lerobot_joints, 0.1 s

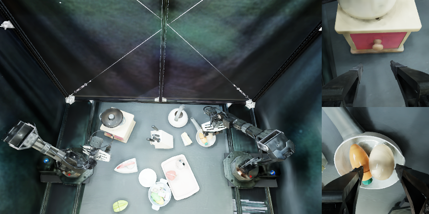R joints -57 -4 43 12 53 13, 194 -296 43, -12 11 -99, 21 -97 -14, 50. L joints -24 -29 71 58 69 -128, 108 298 95, 74 -26 -62, -32 -95 1, 45. Camera -211 10 1227, 44 -1 -90, 2 -100 2
{"right_j1.pos": -57.4, "right_j2.pos": -3.5, "right_j3.pos": 43.3, "right_j4.pos": 12.3, "right_j5.pos": 52.7, "right_j6.pos": 13.2, "right_grip.pos": 85, "left_j1.pos": -24.3, "left_j2.pos": -29.5, "left_j3.pos": 71.1, "left_j4.pos": 57.5, "left_j5.pos": 68.5, "left_j6.pos": -128.3, "left_grip.pos": 75}

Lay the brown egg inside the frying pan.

{"right_j1.pos": -57.3, "right_j2.pos": -4.6, "right_j3.pos": 42.6, "right_j4.pos": 12.0, "right_j5.pos": 54.2, "right_j6.pos": 13.6, "right_grip.pos": 83, "left_j1.pos": -22.0, "left_j2.pos": -28.5, "left_j3.pos": 71.2, "left_j4.pos": 59.1, "left_j5.pos": 66.5, "left_j6.pos": -128.4, "left_grip.pos": 75}
